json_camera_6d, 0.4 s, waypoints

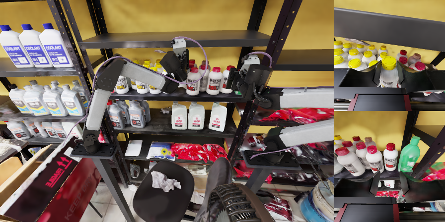R 342 -152 713, 13 -61 78, 99 5 -12, 62. L 60 -271 768, -3 -75 66, 99 -11 -9, 47. Camera 443, -3 -81 -59
{"right": {"position": [0.342, -0.152, 0.713], "rotation": [-0.029, -0.791, -0.611, 0.992, 0.054, -0.117], "gripper": 0.062}, "left": {"position": [0.060, -0.271, 0.768], "rotation": [-0.136, -0.649, -0.748, 0.990, -0.109, -0.086], "gripper": 0.047}}

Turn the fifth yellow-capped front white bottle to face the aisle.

{"right": {"position": [0.342, -0.152, 0.714], "rotation": [-0.029, -0.792, -0.610, 0.992, 0.054, -0.117], "gripper": 0.063}, "left": {"position": [0.075, -0.244, 0.786], "rotation": [-0.069, -0.656, -0.752, 0.995, -0.104, -0.001], "gripper": 0.028}}
